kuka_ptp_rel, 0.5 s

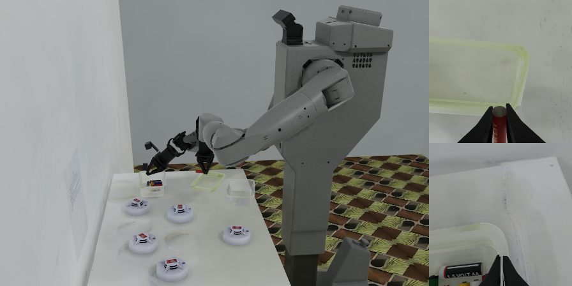R joints -13 -22 25 96 -58 -40 -45, 667 -177 48, 74 -3 -68, -13 -99 -9, 2. L joints 67 24 -94 -105 -27 -25 82, 421 -80 85, 0 0 -100, 31 95 0, 13. Torso joints -170. Base. Camera 575 1752 884, -10 -93 -34, -99 10 0

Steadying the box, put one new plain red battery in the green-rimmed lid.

R: GRIP(0.0)
L: PTP_REL {A1 -0.89, A2 -0.35, A3 -0.60, A4 0.00, A5 -1.19, A6 0.57, A7 -0.58}
L: GRIP(5.5)
